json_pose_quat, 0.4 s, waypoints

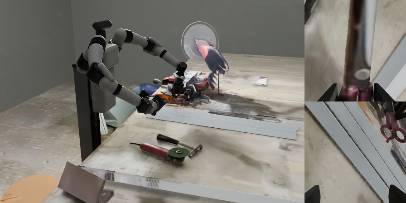R 372 -64 180, -3 91 -41, 58 35 73, 57. L 403 190 154, 2 -74 -67, -40 61 -69, 29. Camera 891 -1666 824, -31 89 -34, 94 33 0
{"right": {"position": [0.372, -0.064, 0.180], "rotation": [0.179, -0.251, -0.802, -0.512], "gripper": 0.057}, "left": {"position": [0.403, 0.190, 0.154], "rotation": [0.075, 0.190, -0.893, 0.401], "gripper": 0.029}}

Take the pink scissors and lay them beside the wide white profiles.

{"right": {"position": [0.361, -0.020, 0.186], "rotation": [0.236, -0.259, -0.692, -0.631], "gripper": 0.052}, "left": {"position": [0.387, 0.105, 0.166], "rotation": [0.161, 0.293, -0.771, 0.542], "gripper": 0.000}}
